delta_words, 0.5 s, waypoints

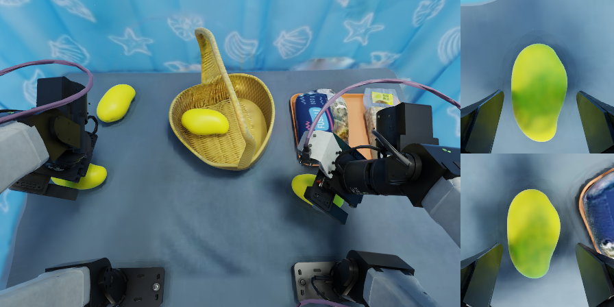R 203 504 136, -43 87 24, 46 -2 89, 86. L -339 503 172, -65 76 8, 10 -1 99, 86. Camera 558, 1 92 39, 100 -1 0

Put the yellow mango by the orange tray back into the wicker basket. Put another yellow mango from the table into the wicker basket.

R left 5 down 19 away 2 tipnear 1 cw 1 tipleft 1 open 1 L left 3 down 19 away 3 cw 1 tipright 1 open 1
